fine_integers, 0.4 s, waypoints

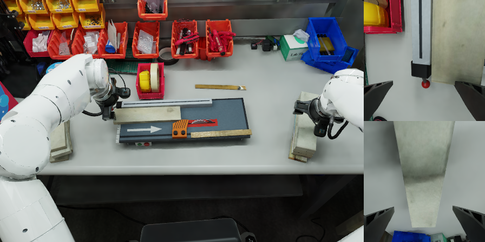R 504 -428 116, 42 -16 -89, 35 94 -1, 80. L 624 245 86, 37 1 -93, -93 3 -37, 81. Camera -19 0 874, 57 0 -82, -5 -100 -4
50392,-42831,11599,4766,26389,-1209,7997,62443,24512,8563,-19805,20362,-3680,8120

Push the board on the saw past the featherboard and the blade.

50388,-42815,11594,4765,26392,-1215,8120,61916,18513,8111,-19937,20726,-3941,8082
